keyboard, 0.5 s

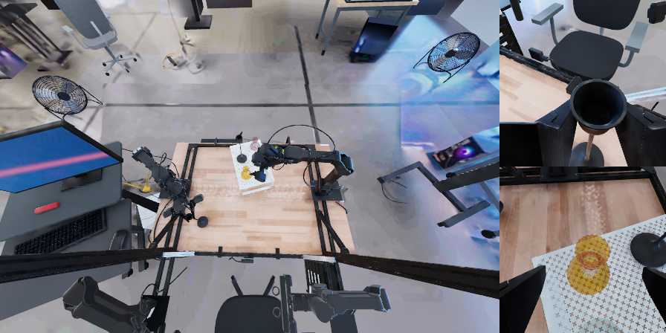R -2 759 374, -71 70 9, 12 0 99, 79. L -304 776 107, 37 53 -76, -90 -1 -44, 25. Camera 1010, -2 89 45, 100 2 0

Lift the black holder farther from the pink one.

L> d74 r69 w49 q19 x25
